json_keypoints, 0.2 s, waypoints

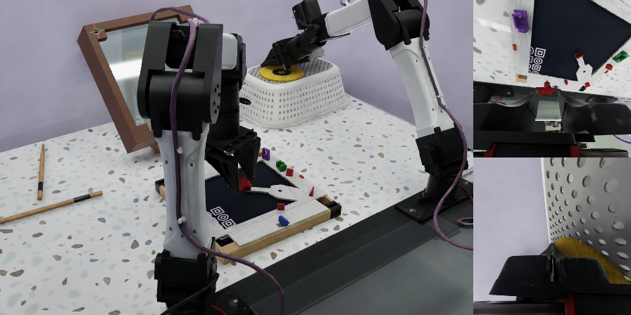R 615 -318 114, 80 3 -60, -60 -1 -80, 0. L 180 82 108, 3 -4 -100, 28 -96 5, 40. Camera -515 570 654, 71 -49 -51, -57 -82 0
{"right": {"points": [518.8, -322.5, 185.8, 621.1, -318.3, 122.4, 609.2, -318.5, 106.3]}, "left": {"points": [176.0, 87.1, 228.2, 188.1, 53.1, 109.9, 171.4, 111.1, 106.9]}}

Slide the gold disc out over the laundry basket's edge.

{"right": {"points": [504.1, -325.5, 190.1, 603.6, -321.9, 122.3, 591.0, -322.3, 106.8]}, "left": {"points": [170.9, 101.6, 222.6, 174.8, 89.1, 102.9, 169.2, 108.3, 102.4]}}
